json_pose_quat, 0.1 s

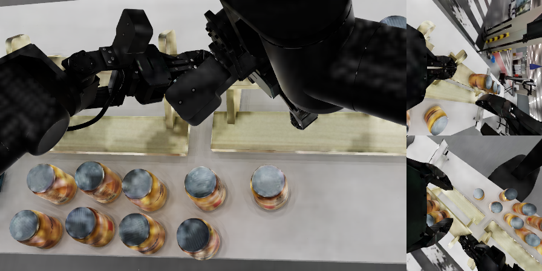R 458 -174 219, 6 -6 -100, 78 63 0, 85. L 561 -64 151, 37 -75 -55, -90 -44 -1, 0. Camera 158 -192 853, 35 19 -92, 4 -98 -19
{"right": {"position": [0.458, -0.174, 0.219], "rotation": [0.039, 0.429, 0.902, -0.017], "gripper": 0.085}, "left": {"position": [0.561, -0.064, 0.151], "rotation": [0.247, 0.747, -0.466, 0.405], "gripper": 0.000}}

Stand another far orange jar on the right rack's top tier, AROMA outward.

{"right": {"position": [0.427, -0.167, 0.200], "rotation": [0.047, 0.352, 0.934, -0.020]}, "left": {"position": [0.556, -0.060, 0.139], "rotation": [0.243, 0.753, -0.467, 0.395]}}
